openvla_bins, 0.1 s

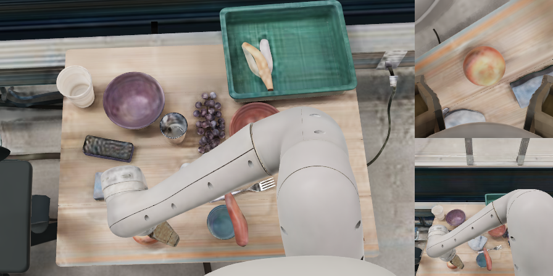R -147 205 1231, 0 32 95, -89 -43 14, 152. Camera 1322, 0 -31 -95

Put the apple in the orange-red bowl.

128 128 130 128 128 128 214
